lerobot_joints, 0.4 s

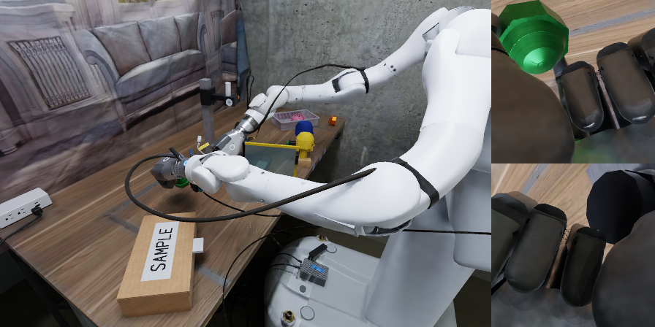R joints -12 -4 -49 -62 -143 40 -21, 632 144 42, 77 4 -64, 5 -100 -1, 74, tips -53 -119 236, -52 -209 237, -13 -141 136, 7 -140 130, 21 -146 122. L joints 52 51 13 -90 25 -1 -10, 616 336 89, 21 -29 -93, 95 30 12, 52, tips -66 140 221, -66 204 221, -25 149 130, -6 151 126, 10 156 118. Camera 98 807 546, 44 -74 -51, -86 -51 0
{"right_j1.pos": -12.1, "right_j2.pos": -4.4, "right_j3.pos": -49.4, "right_j4.pos": -62.0, "right_j5.pos": -142.8, "right_j6.pos": 39.6, "right_j7.pos": -20.7, "right_grip.pos": 78, "right_thumb_x.pos": -53.1, "right_thumb_y.pos": -118.9, "right_thumb_z.pos": 236.3, "right_index_x.pos": -51.5, "right_index_y.pos": -209.2, "right_index_z.pos": 236.8, "right_middle_x.pos": -13.4, "right_middle_y.pos": -140.5, "right_middle_z.pos": 136.2, "right_ring_x.pos": 6.8, "right_ring_y.pos": -140.1, "right_ring_z.pos": 130.3, "right_little_x.pos": 20.7, "right_little_y.pos": -146.3, "right_little_z.pos": 122.0, "left_j1.pos": 51.9, "left_j2.pos": 51.5, "left_j3.pos": 12.5, "left_j4.pos": -90.5, "left_j5.pos": 25.1, "left_j6.pos": -1.3, "left_j7.pos": -9.9, "left_grip.pos": 55, "left_thumb_x.pos": -65.8, "left_thumb_y.pos": 139.9, "left_thumb_z.pos": 220.9, "left_index_x.pos": -65.7, "left_index_y.pos": 204.1, "left_index_z.pos": 221.1, "left_middle_x.pos": -24.9, "left_middle_y.pos": 149.2, "left_middle_z.pos": 130.4, "left_ring_x.pos": -5.7, "left_ring_y.pos": 150.7, "left_ring_z.pos": 125.6, "left_little_x.pos": 10.2, "left_little_y.pos": 156.2, "left_little_z.pos": 118.3}

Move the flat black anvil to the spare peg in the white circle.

{"right_j1.pos": -17.9, "right_j2.pos": -11.3, "right_j3.pos": -46.1, "right_j4.pos": -79.3, "right_j5.pos": -139.0, "right_j6.pos": 46.0, "right_j7.pos": -16.7, "right_grip.pos": 81, "right_thumb_x.pos": -52.9, "right_thumb_y.pos": -119.3, "right_thumb_z.pos": 236.4, "right_index_x.pos": -51.3, "right_index_y.pos": -208.7, "right_index_z.pos": 236.9, "right_middle_x.pos": -13.4, "right_middle_y.pos": -140.5, "right_middle_z.pos": 136.2, "right_ring_x.pos": 6.8, "right_ring_y.pos": -140.1, "right_ring_z.pos": 130.3, "right_little_x.pos": 20.7, "right_little_y.pos": -146.3, "right_little_z.pos": 122.0, "left_j1.pos": 50.1, "left_j2.pos": 51.1, "left_j3.pos": 17.6, "left_j4.pos": -105.3, "left_j5.pos": 32.9, "left_j6.pos": 13.8, "left_j7.pos": -19.2, "left_grip.pos": 8, "left_thumb_x.pos": -65.8, "left_thumb_y.pos": 139.8, "left_thumb_z.pos": 220.9, "left_index_x.pos": -65.7, "left_index_y.pos": 204.1, "left_index_z.pos": 221.1, "left_middle_x.pos": -24.9, "left_middle_y.pos": 149.2, "left_middle_z.pos": 130.4, "left_ring_x.pos": -5.7, "left_ring_y.pos": 150.7, "left_ring_z.pos": 125.6, "left_little_x.pos": 10.2, "left_little_y.pos": 156.2, "left_little_z.pos": 118.3}
